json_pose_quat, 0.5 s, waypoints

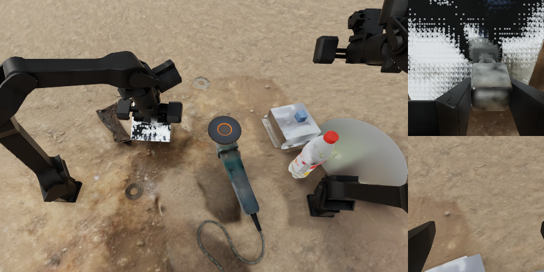R 345 -385 288, 76 1 -65, 0 -100 -1, 86. L 217 136 106, 17 2 -98, 0 -100 -2, 24. Camera -167 -40 659, 52 2 -85, 5 -100 0
{"right": {"position": [0.345, -0.385, 0.288], "rotation": [0.003, -0.907, 0.000, -0.421], "gripper": 0.086}, "left": {"position": [0.217, 0.136, 0.106], "rotation": [0.010, -0.996, 0.003, -0.086], "gripper": 0.024}}

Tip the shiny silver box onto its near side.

{"right": {"position": [0.345, -0.386, 0.288], "rotation": [0.003, -0.907, 0.000, -0.422]}, "left": {"position": [0.206, 0.137, 0.107], "rotation": [0.010, -0.989, 0.005, -0.145], "gripper": 0.018}}
